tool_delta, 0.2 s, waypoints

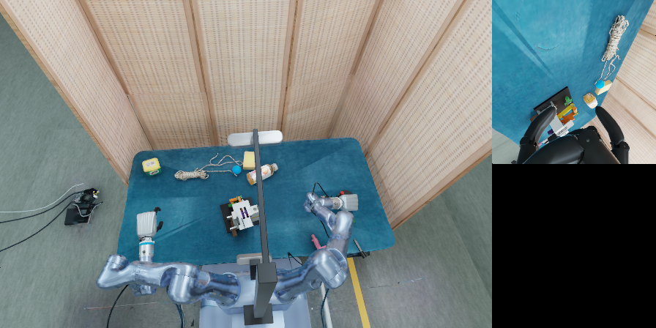R 494 1338 656, -1 50 87, 100 -1 1, 32, tips -32 98 113, -52 122 134, -52 87 95, -55 85 65, -70 83 53. L -403 1200 491, 46 69 56, -12 -57 81, 47, tips 24 95 123, 45 130 140, 38 76 82, 48 74 63, 62 70 51. Camera 1406, -1 84 54, 100 1 0

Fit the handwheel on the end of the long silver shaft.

R499496507500500501507t500500500i500499500 L499500500500500500505t499501498i500499500l500500500
